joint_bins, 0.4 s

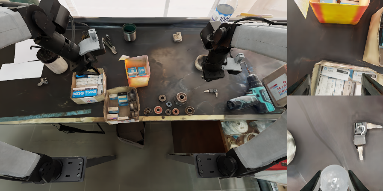R joints 8 109 78 -58 17 100, 355 -311 70, 5 -28 -96, -100 4 -6, 30. L joints -10 104 83 -57 25 61, 364 172 138, 12 -45 -88, -96 -27 1, 61. Camera 52 -2 548, 41 -3 -91, -2 -100 2

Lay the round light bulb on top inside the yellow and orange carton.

143 125 129 132 127 113 70 156 114 105 131 136 147 145
